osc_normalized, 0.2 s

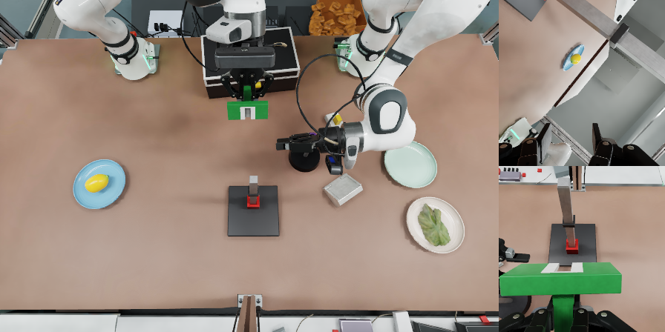R 450 7 372, 49 0 -87, 1 -100 0, 21. L 514 102 264, -1 -98 -19, 61 -16 77, 50. Camera 820 19 943, -33 -1 -94, 0 100 -1

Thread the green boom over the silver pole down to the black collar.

[0.000, 0.000, 0.000, 0.000, 0.000, 0.000, 1.00, -0.057, 0.006, 0.038, -0.023, 0.230, 0.044, -0.13]
